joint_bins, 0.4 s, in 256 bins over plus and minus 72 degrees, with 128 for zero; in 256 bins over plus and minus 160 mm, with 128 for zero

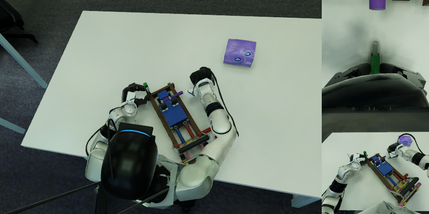R joints -72 -35 87 41 -9 8 3, 433 -104 11, 0 0 -100, 78 62 0, 12, tips -27 77 126, -27 97 121, -56 44 53. L joints -22 28 -15 -21 -52 64 65, 361 109 62, 64 -72 -26, 75 66 -1, 23, tips 23 67 122, 28 101 123, 53 40 49. Camera -98 -164 902, 42 21 -88, 20 -97 -14

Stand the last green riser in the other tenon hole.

125 125 127 122 129 130 131 0 128 128 128 128 128 128 128 128 128 131 131 132 123 124 130 128 77 128 128 128 128 128 128 128 128 128
